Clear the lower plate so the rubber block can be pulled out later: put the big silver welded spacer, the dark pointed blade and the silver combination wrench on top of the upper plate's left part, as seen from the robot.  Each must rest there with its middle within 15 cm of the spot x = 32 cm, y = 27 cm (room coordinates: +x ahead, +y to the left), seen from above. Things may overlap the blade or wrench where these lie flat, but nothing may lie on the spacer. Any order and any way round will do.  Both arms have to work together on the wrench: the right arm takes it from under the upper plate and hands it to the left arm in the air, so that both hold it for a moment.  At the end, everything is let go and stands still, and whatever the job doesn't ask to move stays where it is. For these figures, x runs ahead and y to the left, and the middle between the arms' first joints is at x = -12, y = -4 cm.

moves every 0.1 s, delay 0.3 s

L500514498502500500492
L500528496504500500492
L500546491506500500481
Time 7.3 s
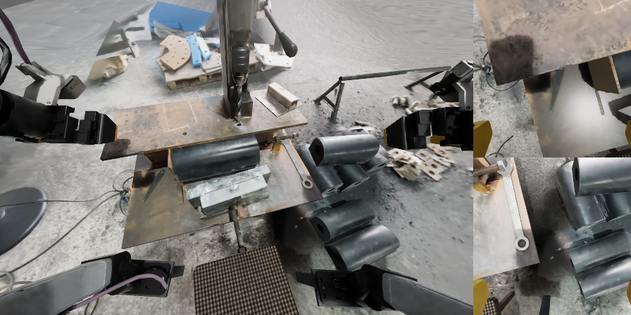C554 R595562305501586551600499500094 L420565309501588547600500498094

L500555487508501500485
L501563485508501499477
L502566485508502498484
L502568486508503498477
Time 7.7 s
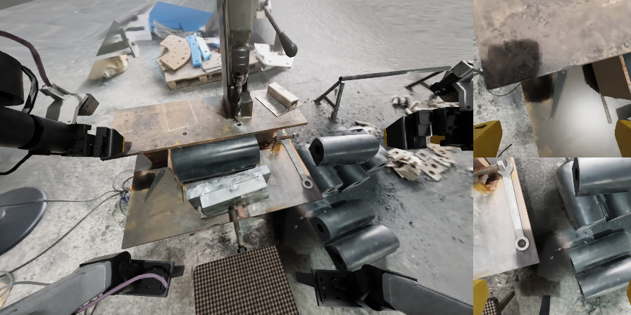C554 R595562305501586551600499500094 L419580308499585553600501499072

L503568486508503499484
L504565488508503499479
L503562488508503499486
L502551490506503498485
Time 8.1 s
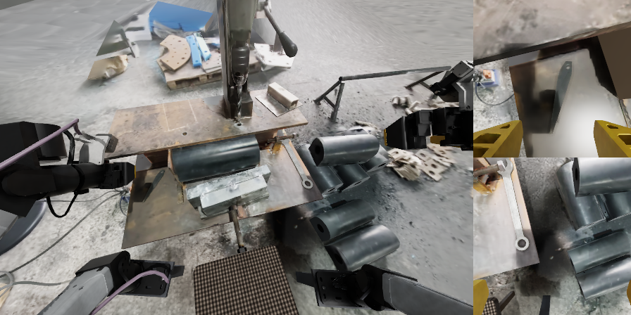C554 R595562305501586551600499500094 L418604304499579561600501500042

L503542491505503498492
L504521497504504499500
L504509498502503499500
L502498501502503500500
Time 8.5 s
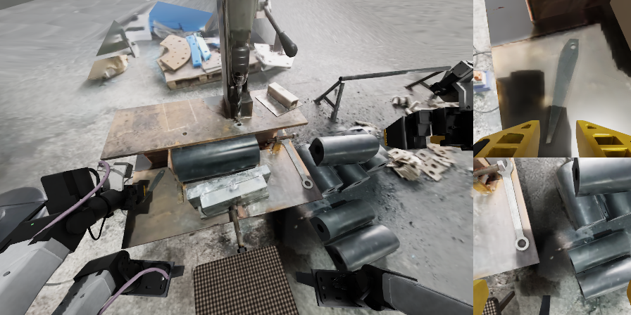C554 R595562305501586551600499500094 L418622301499574567600501500023

L501497502503502500500
L501497502502502500500
L501497502
L501498501
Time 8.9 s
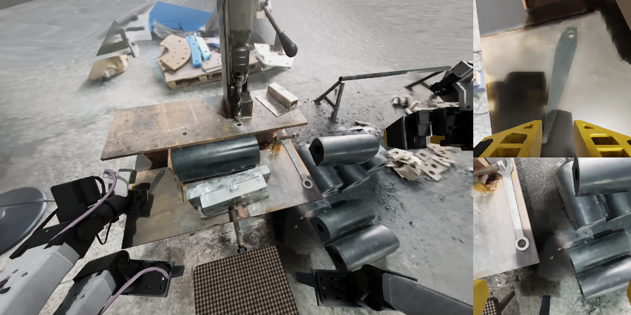C554 R595562305501586551600499500094 L419626300501574568600500498021

L500498501
L500498501
hold
hold
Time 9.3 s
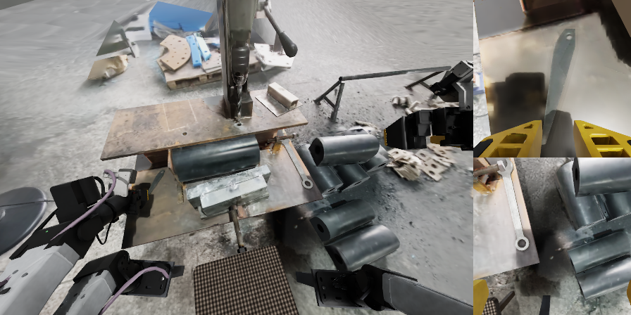C554 R595562305501586551600499500094 L419626300502573569600500497021

L500505508499496500493
L501510515496491500493
L501522520490484498490
L498528523487477497493
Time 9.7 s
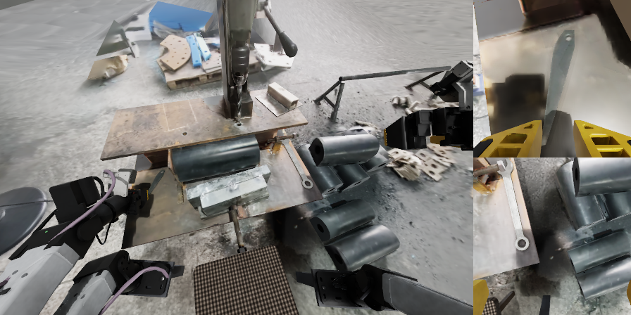C554 R595562305501586551600499500094 L419625301501571571600501497018

L493524526489475499490
L490516528493476500494
L488510523498481501500
L489508518501487502500
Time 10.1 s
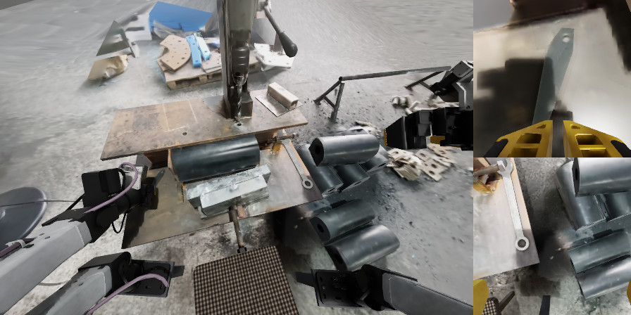C554 R595562305501586551600499500094 L422634307498579561600499504003

L492504510501491502500
L495504503498494501500
L497504500497496501500
L497504500497496501500
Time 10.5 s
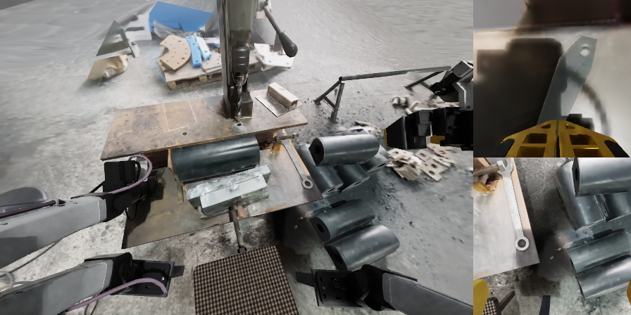C554 R595562305501586551600499500094 L420638314490580559598499518000

L498504499497497501500
L498504499497497501500
L498504498498497501500
L498504498498497501500
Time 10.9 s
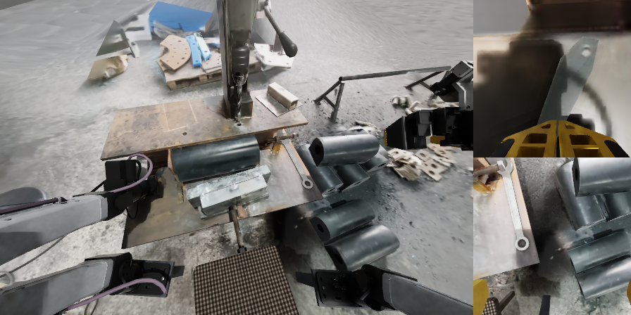C554 R595562305501586551600499500094 L420638315489580559598499520000

L499504497498498500500
L499503497
L499504497
L500503497
